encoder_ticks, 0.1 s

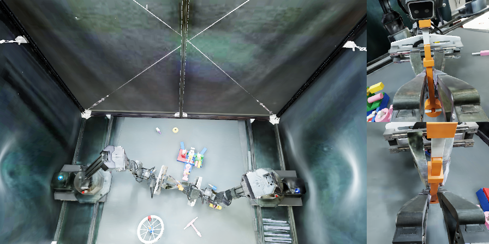R joints 16 26 44 44 -59 -32, -1 -2 53, 36 89 -29, 91 -27 31, 7. L joints 12 35 47 29 -87 18, -9 4 84, -31 -95 5, -89 27 -36, 7. Camera -202 5 1269, 43 -2 -90, 2 -100 3
2224,2350,2549,2550,1374,1679,7,2185,2444,2585,2381,1054,2254,7

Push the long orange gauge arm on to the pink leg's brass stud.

2224,2349,2549,2548,1375,1679,0,2185,2444,2585,2380,1054,2254,20
